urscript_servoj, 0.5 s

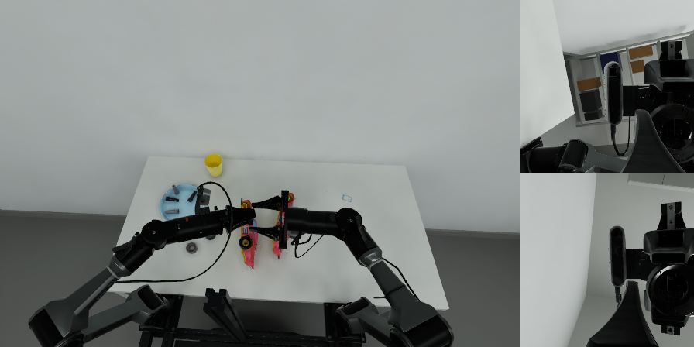R joints 26 67 -54 89 61 74, 169 -9 394, 4 100 -7, -99 3 -16, 54. L joints -38 57 -54 -73 32 -3, 173 10 394, 33 -93 -16, -17 -22 96, 37. Camera -134 -39 1023, 57 3 -82, 5 -100 -1
servoj([0.4598, 1.1717, -0.9427, 1.5466, 1.0572, 1.2952]) # right
rq_move(118) # right
servoj([-0.6698, 0.9979, -0.9441, -1.2792, 0.5660, -0.0471]) # left
rq_move(160) # left

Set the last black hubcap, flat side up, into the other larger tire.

servoj([0.3236, 1.1367, -0.9272, 1.5169, 1.1942, 1.3148]) # right
rq_move(115) # right
servoj([-0.6412, 0.9651, -0.9544, -1.0428, 0.6313, -0.2236]) # left
rq_move(191) # left
